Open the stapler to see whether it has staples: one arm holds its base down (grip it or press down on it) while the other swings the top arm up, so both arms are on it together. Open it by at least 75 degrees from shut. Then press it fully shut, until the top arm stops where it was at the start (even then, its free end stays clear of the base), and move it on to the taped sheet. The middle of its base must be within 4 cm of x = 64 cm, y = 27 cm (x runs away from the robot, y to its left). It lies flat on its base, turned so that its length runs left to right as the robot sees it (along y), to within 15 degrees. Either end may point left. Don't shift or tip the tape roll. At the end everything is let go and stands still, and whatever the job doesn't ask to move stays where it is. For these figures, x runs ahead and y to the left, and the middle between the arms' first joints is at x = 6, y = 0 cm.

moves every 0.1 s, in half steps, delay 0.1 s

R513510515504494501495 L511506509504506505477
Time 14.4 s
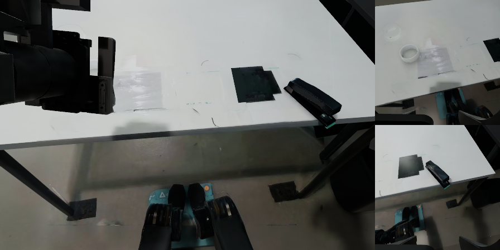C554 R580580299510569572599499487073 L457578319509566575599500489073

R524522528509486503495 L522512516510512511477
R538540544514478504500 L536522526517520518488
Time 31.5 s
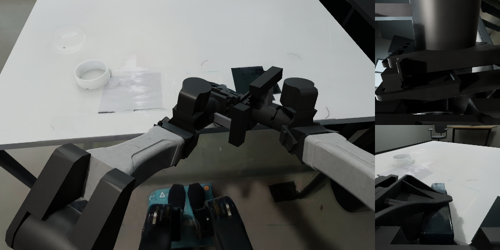C554 R526629357432531566571504571035 L524618366572523566504593463028

R502510493 L471468508455500454500
R502510493 L467470509453500455500
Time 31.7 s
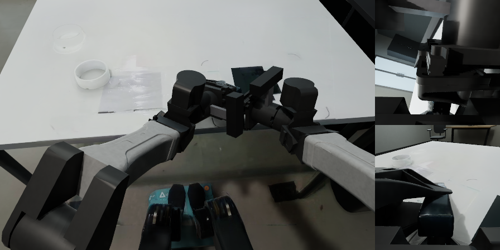C554 R526629357432531567571505570035 L523616367575520563514588455027

R502510493 L465474510453500455500
R502510493 L461478511453500455500
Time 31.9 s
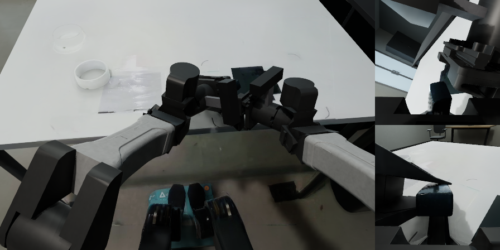C554 R526629357432531567571505570035 L522613369577518562524581447027

R502510493 L462480513454500457500
R504510494 L463486515456502456500
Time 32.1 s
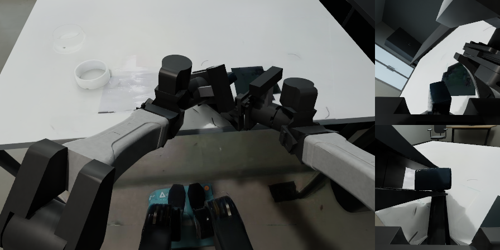C554 R526629357432531566571504570035 L520611370578515561534572440027

R504510494 L463490517456502456500
R504510494 L461494517456502456500
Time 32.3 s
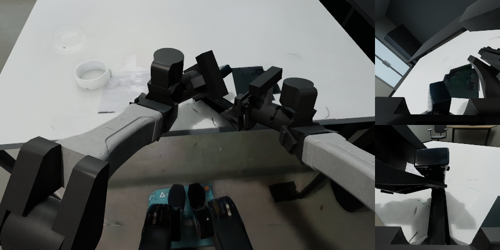C554 R526629356432531566571504571035 L518609372579512560542562433027

R504510494 L461496517457504455500
R504510494 L460500518457504455500
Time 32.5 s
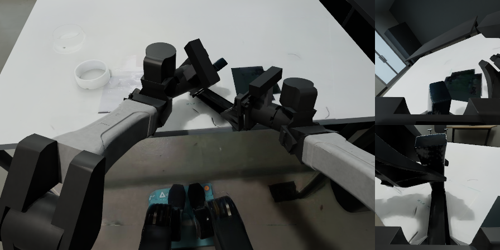C554 R526629356432531566571504571035 L516607373580508559548550428027

R504510494 L460504518457504455500
R504510494 L460508520457504455500
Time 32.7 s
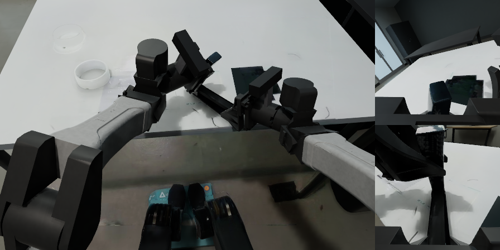C554 R526629356432531566571504571035 L513606375581505559553537424027

R504510494 L461512517460504456500
R504510494 L470514512468504468500
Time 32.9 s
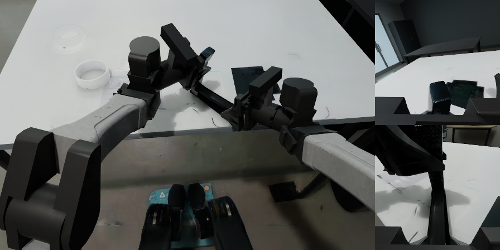C554 R526629356432531566571504571035 L511606377581501559557523421027

R504510494 L473516509472504474500
R504510494 L475518508475506477500
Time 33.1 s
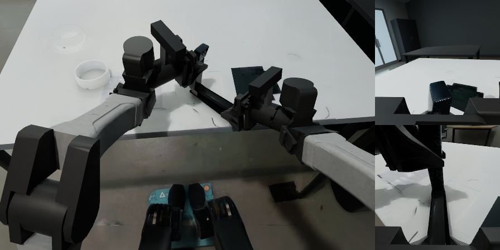C554 R526629356432531566570504571035 L509605378581498559559513420027

R504510494 L475520508475506477500
R504510494 L479520505478506478500
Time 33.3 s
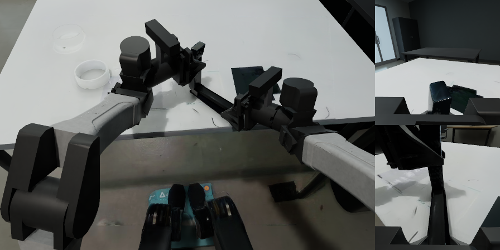C554 R526629356432531566570504571035 L508605379580496560560505420027

R504510494 L479520505478506480500
R504510494 L480522504479506482500
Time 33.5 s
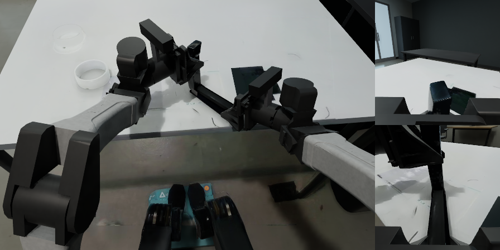C554 R526629356432531566570503571035 L507606380580493560560498420028

R504510494 L484520503483506487500
R504510494 L489520498489506493500
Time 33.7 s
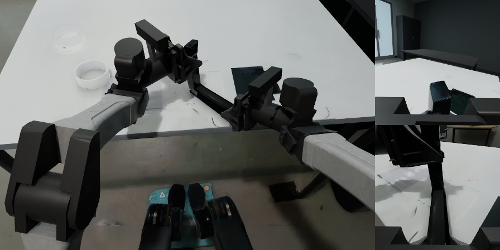C554 R526629356432531566570503571035 L506606381579492560560491420028

R504510494 L492520496493506498500
R504510494 L494518494494506500500
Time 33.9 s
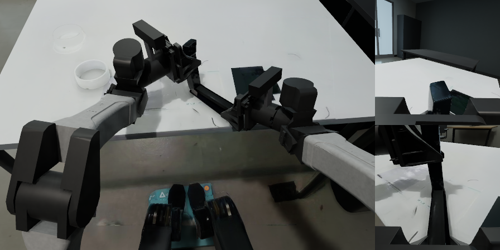C554 R526629356432531566570503571035 L505606382579491561560489420028

R504510494 L494518494494506502500
R504510494 L494518494494506502500
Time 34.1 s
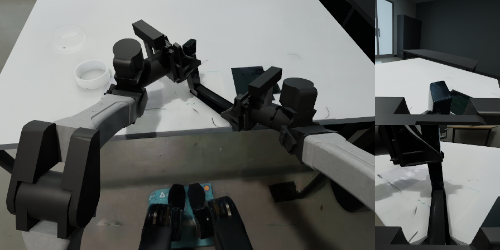C554 R526629356432531566570503571035 L505606382579491561560488421028

R504510494 L494518494494506502500
R504510494 L494518494494506502500
R504510494 L494518494494506502500
R503510495 L494518494494506502500
R503508495 L496518495494506502500
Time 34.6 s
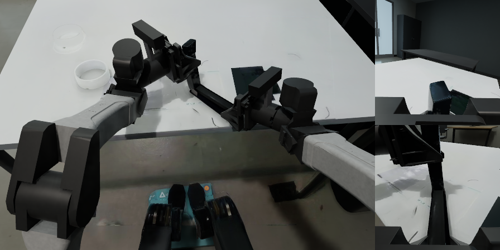C554 R526629356432531566570503571035 L505606381579491560559488420028

R500508494 L496518495496504501500
R500508494494500500490 L501516496
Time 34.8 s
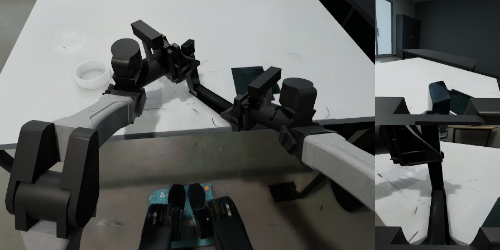C554 R526630356432531566570502571035 L505606381580491560559488420028

R500508494494500500490 L501516496
R500508494494500500490 L501516496
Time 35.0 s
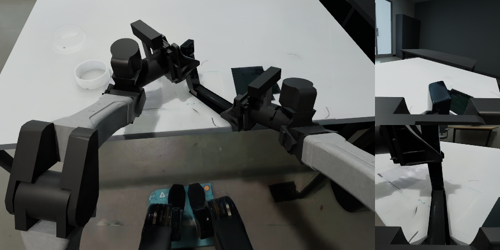C554 R526630356432531566570502572035 L504606381580491559558488420028

R500508494494500500490 L501516497
R502508493494502500490 L501516497
R503508495494502500490 L501516497
R503508495494502500490 L501516497
R503508495494502500490 L501516497
R503508495494502500490 L501516497
R503508495494502500490 L501514497
R503508495494502500490 L501514497
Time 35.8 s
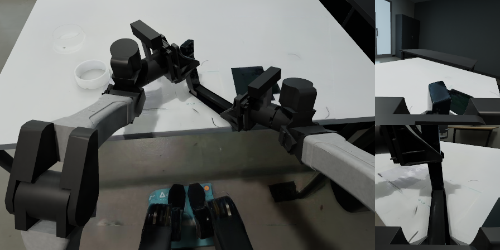C554 R526630356432531566570502572035 L504606381580491559558488419028

R502508493494502500490 L501514497
R502508493494502500490 L503514497
R501506496496500499490 L508512493501500508500
R501504496 L513510489508500516500
R501504496 L520510483518500528500
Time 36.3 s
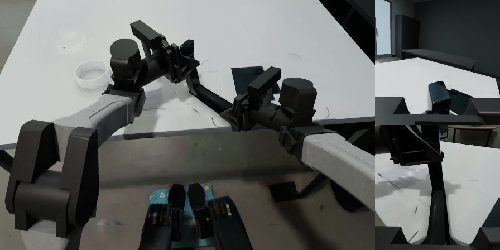C554 R526630356432531566570502572035 L504606381580491559558489419028

R501504497 L528508476526500540500
R501504497 L530508471533496548500
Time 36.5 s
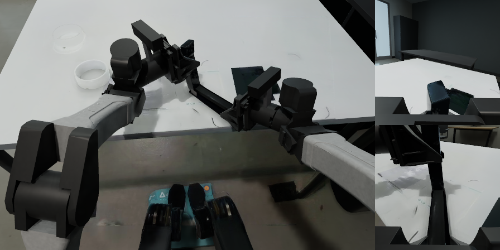C554 R526630356432531566570502572035 L505606381581492558557494418029

R501504497 L532510470537494553500
R501504497 L530514471537492555500
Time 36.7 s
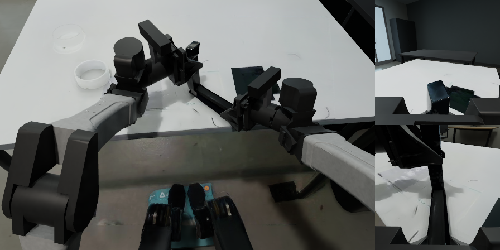C554 R526630356432531566570502572035 L507606379583494556556507418029

R499504496 L529516473535490554500
R499504498 L527520474535490554500
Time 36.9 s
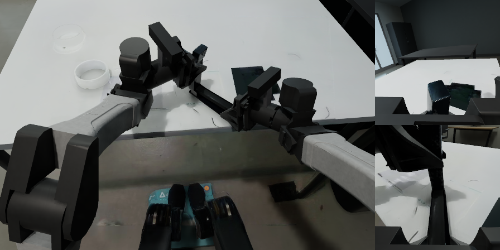C554 R526630356432531566570502572035 L510606377583498555554522419029

R501504497 L526522472535490554500
L525524475537488555500
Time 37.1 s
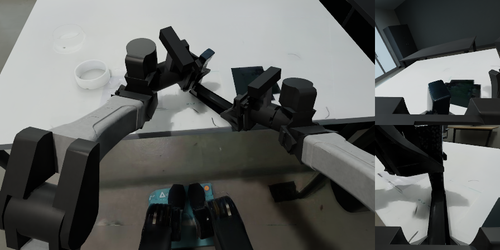C554 R526630356432531566570502571035 L512606375584501554551535421029

L521526476537486555500
R499504498 L520530477537486555500
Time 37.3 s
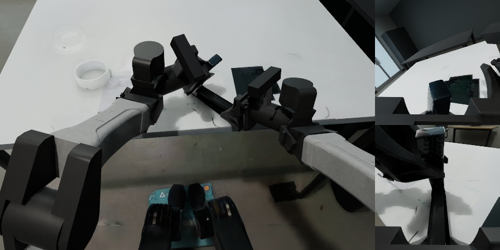C554 R526630356432531566570502571035 L515607373584505554545548425029

R499504498 L516530480535484554500
R501504497 L513530481535482554500
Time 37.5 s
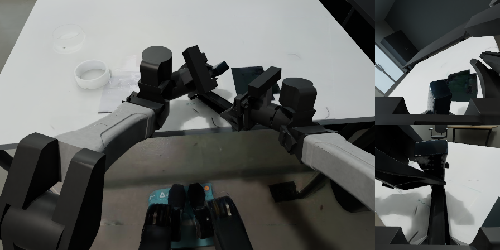C554 R526629356432531566570503571035 L517609371584508554539561431029

R501504497 L509532482535482554500
R501504497 L506532481537482553500
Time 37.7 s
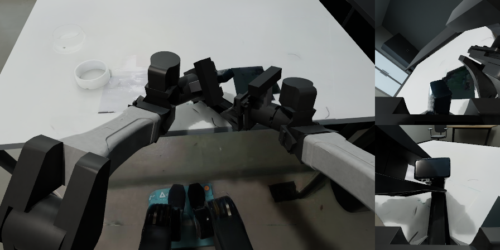C554 R526629356432532566571504571035 L519611369583511555532571437028

R499506496 L504534482537480553500
R499504496 L503534484537480553500
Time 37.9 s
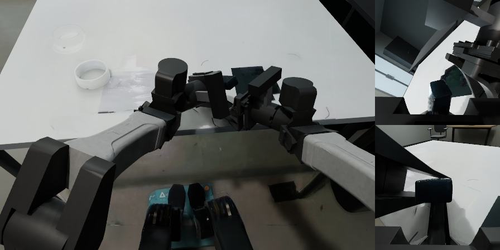C554 R526629356432532566571504571035 L521613368582514556523580445028

R501506497 L501534485536480551500
R501504497 L500534487536482551500
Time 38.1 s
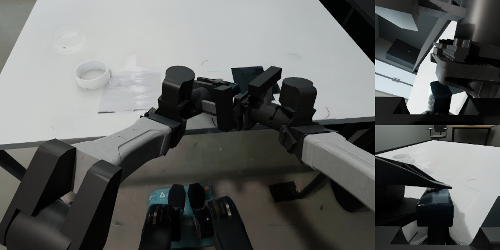C554 R526629356432532566571504571035 L523615367579518558514588454028

R501504497 L498534488536482551500
R499506496 L497542491528484539500
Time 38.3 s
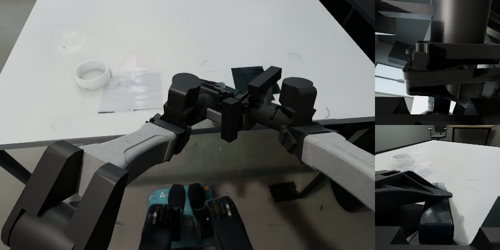C554 R526629356432532566571503571035 L523618366577521561505592462028

R501504497 L494552494520486527500
R501504497 L492552494512486517500
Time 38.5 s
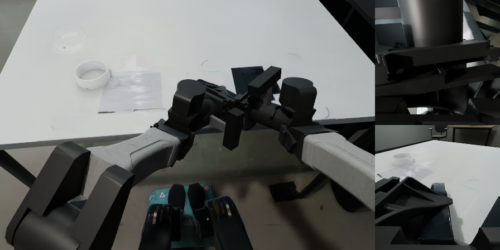C554 R526630356432532566570503571035 L524620365575522563498595469028

R501504497 L491554497504486513500
R499490498500500500532 L491552497500486513500
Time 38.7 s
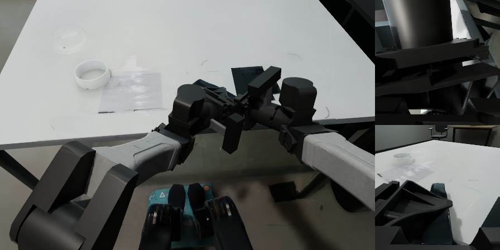C554 R526630356432532566570502571035 L524621365575519564498596474027

R500476500502500499532 L490550495496486514500
R509462489502502499531 L490534495498486511473
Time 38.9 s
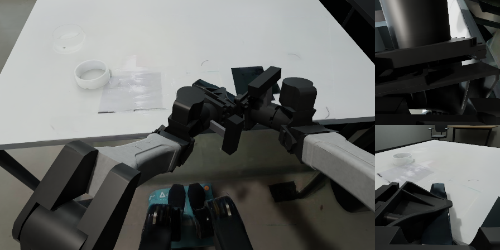C554 R526629356431532565570503572044 L524621366575518564498597475027

R522450484505506496513 L496520493499486509474
R538434468505510496507 L488510496498482507476
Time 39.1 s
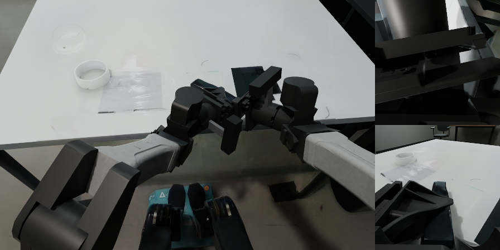C554 R526629355431533565569504572060 L523621366574517565498597477024

R543420447505508496505 L475500500500478506478
R535416448506504500500 L466498505498476507478
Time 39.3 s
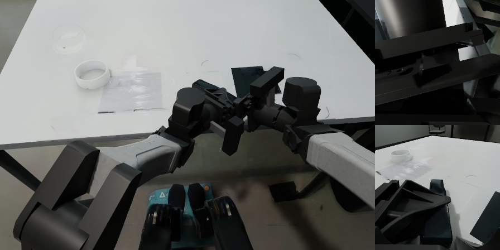C554 R529629353435537566572504569063 L525620365575517564497597477023

R533404449513502502500 L445494512500468506478
R537392458522502501500 L424490517501460504490
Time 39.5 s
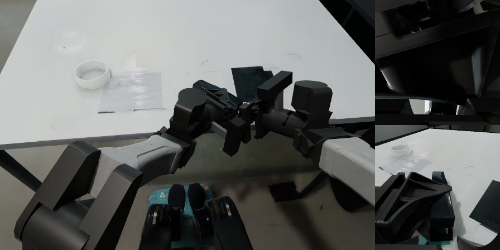C554 R532629346437542565574507567066 L525620365574517565497597477023

R537388471528502503500 L420488519501460504490
R539382478532504502500 L398488524501452504490
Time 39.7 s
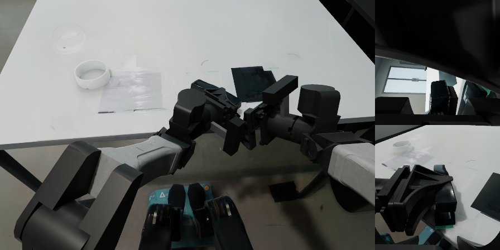C554 R535628341438546563575510566066 L523620366572516567498598478023

R535376484539502502500 L381488528499446504490
R523376494540500501500 L391488520499450504490
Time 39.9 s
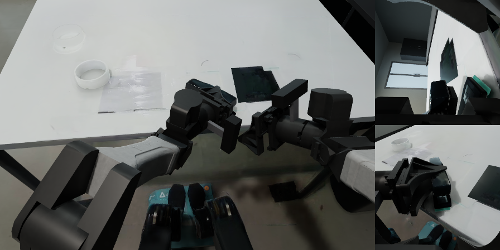C554 R538628336439548563576512564066 L519620368568516572499598479023

R520374502544500500500 L384488520497448505490
R520374508546498499500 L380486519497446503490
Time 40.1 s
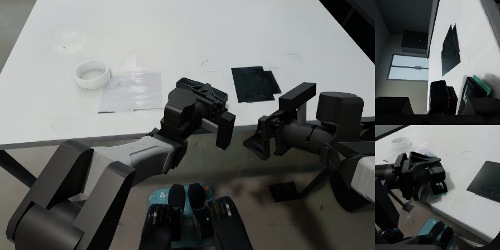C554 R541626333440549564577513562066 L512620370562515577501598480023

R516384511544498500500 L396486512497452503490
R511390521544498500500 L388486512497448503490
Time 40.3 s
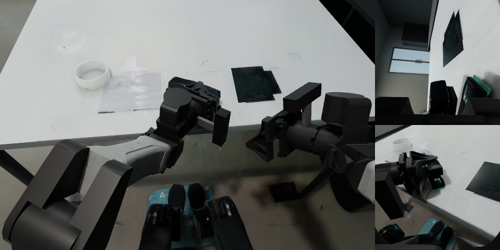C554 R542624331441549564578513562066 L507620372556515581502598480023

R504394530547496501500 L381486511497446503490
R500398532547494501500 L396486505497452503490
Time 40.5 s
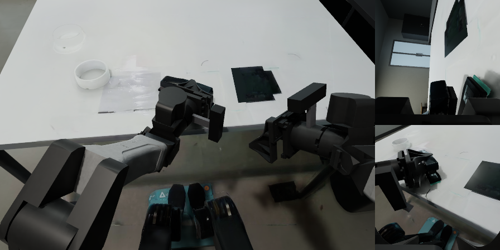C554 R543624330442550564578513561066 L502620374550515585504598480023

R501396534547494501500 L388484506497448503490
R499392536549494500500 L379484505497446503490
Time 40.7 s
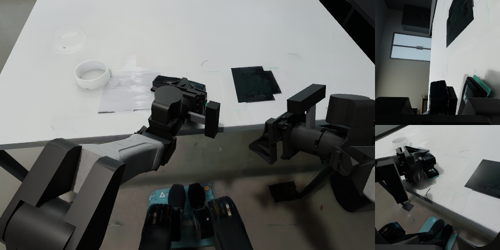C554 R543625329442550564578513561066 L496620375543515589505598481023

R499390536549494500500 L395484502499452503490
R499390536549494500500 L386484500499450503490
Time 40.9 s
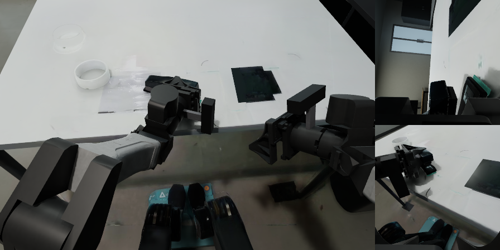C554 R543625329442550564578513561066 L491620377536515592506598481023

R499390536549494500500 L380484500499446503490
R499390536549494500500 L398484497499452503490
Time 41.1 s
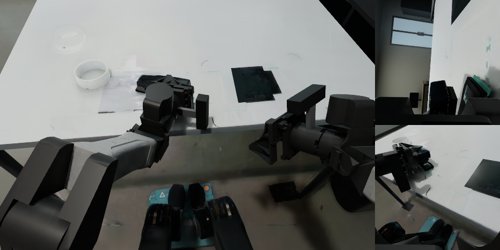C554 R543625329442550564578513561066 L485620378530515594507598482022

R499390536549494500500 L397492495495454504490
R499390536547494501500 L401498493491456505490
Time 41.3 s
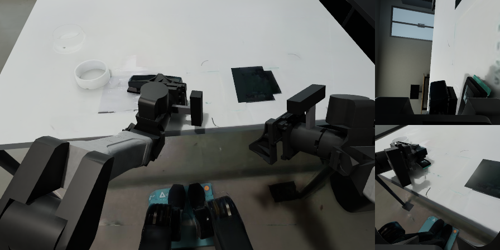C554 R543625329442550564578513561066 L479620379522515596509598482022

R499390536547496501500 L416500490491462505490
R499396536547496501500 L420508487487468506490
